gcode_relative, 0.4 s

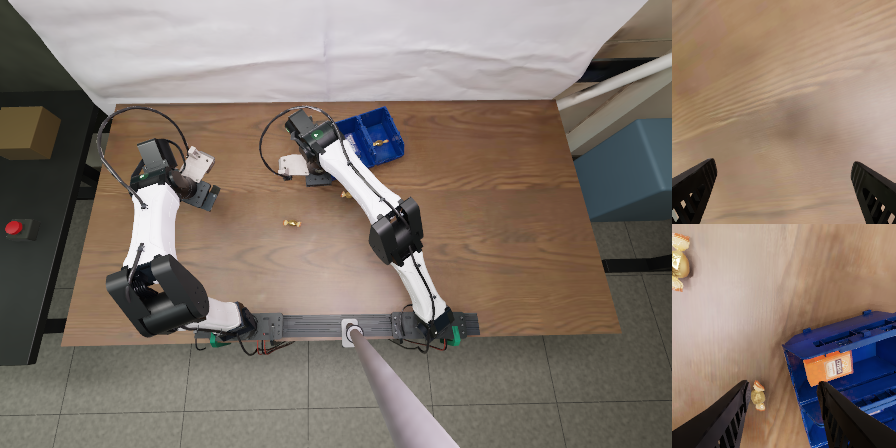R 411 56 130, 17 12 -98, 98 10 18, 50. L 364 385 150, 38 14 -91, -35 -89 -28, 93. Camera 24 -4 913, 29 1 -96, -1 -100 -1

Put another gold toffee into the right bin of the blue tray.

T1 G91 G1 X-78.4 Y59.7 Z-20.0 A-2.1 B7.9 C-6.7 S49.0
T2 G91 G1 X-0.2 Y0.0 Z0.2 A0.0 B0.0 C0.0 S93.8
